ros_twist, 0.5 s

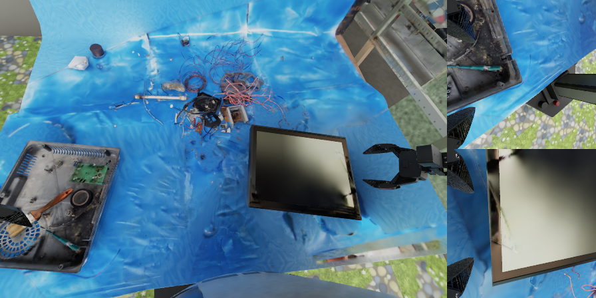R 319 -533 80, 30 40 -87, 95 -25 21, 92. L 158 480 137, -26 -45 -85, -87 49 0, 92. Camera 148 42 679, 40 -12 -91, -9 -99 9

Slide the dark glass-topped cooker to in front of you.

right_twist: {linear: {x: 0.001, y: 0.004, z: -0.059}, angular: {x: 0.00, y: 0.00, z: 0.00}}
right_gripper: {position: 0.092}
left_twist: {linear: {x: 0.000, y: 0.000, z: 0.000}, angular: {x: 0.00, y: 0.00, z: 0.00}}
left_gripper: {position: 0.092}
